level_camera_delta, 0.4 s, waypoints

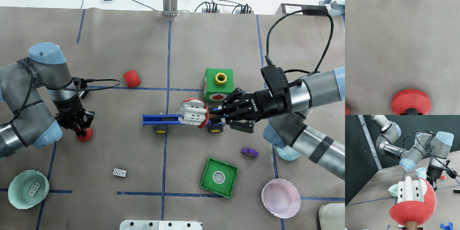R 117 552 198, -94 31 -16, -8 27 96, 16. L -316 773 219, 3 89 -45, 100 0 7, 17. Camera 807, 1 94 35, 100 -1 0

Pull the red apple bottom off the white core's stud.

R500500500500500500484 L500501500500500500513
